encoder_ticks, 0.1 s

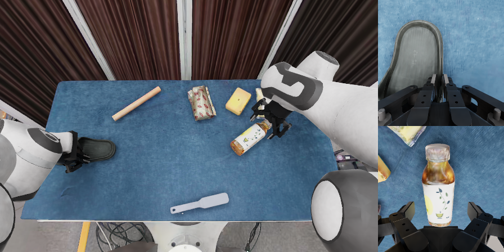R joints -4 26 -2 -113 19 121 -13, 541 -253 97, -25 28 -93, -76 -65 0, 82. L joints 7 16 17 -144 -41 149 95, 396 409 42, 5 -27 -96, -98 -20 1, 10. Camera 199 -8 883, 39 3 -92, 6 -100 -1
2004,2347,2027,760,2261,3429,1896,82,2131,2225,2241,405,1580,3741,3128,10

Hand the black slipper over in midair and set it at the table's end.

2004,2347,2027,760,2261,3429,1896,82,2130,2222,2242,402,1580,3742,3129,35
